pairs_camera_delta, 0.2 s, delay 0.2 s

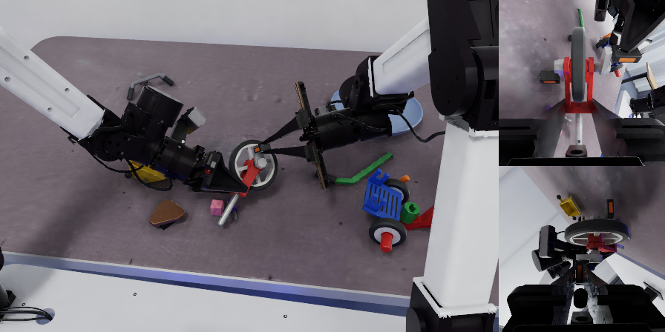R 26 -29 683, -96 25 12, 25 97 -2, 10. L -22 38 711, 86 41 30, 38 -12 -92, 34. Camera 550, -1 -75 -66

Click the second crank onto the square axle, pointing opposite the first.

R: position x=-3 y=+1 z=+8 rotation rx=+0.3 ry=+1.6 rz=-0.8 grip=-10 | L: position x=+0 y=+0 z=+0 rotation rx=+0.1 ry=+0.0 rz=+0.0 grip=-14
